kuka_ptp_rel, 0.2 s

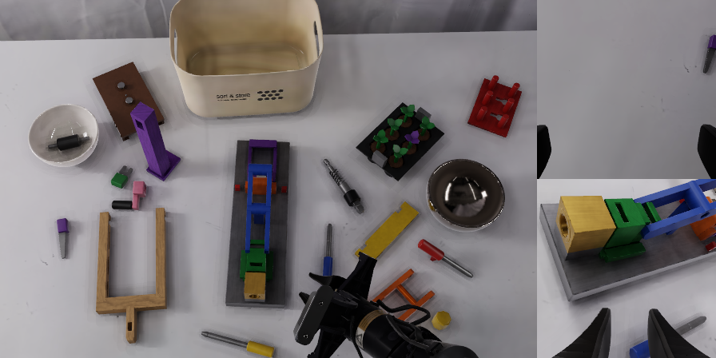R joints 31 95 -22 -3 -29 -29, 276 -79 56, 61 49 -62, 79 -46 41, 25. L joints 25 59 -43 -5 52 6, 220 397 191, 42 19 -89, 41 -91 0, 100. Camera -3 -4 968, 45 -1 -89, -3 -100 0

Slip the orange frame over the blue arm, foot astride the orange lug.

R: PTP_REL {A1 -1.12, A2 1.92, A3 1.43, A4 -11.38, A5 -5.94, A6 9.96}
R: GRIP(25.4)
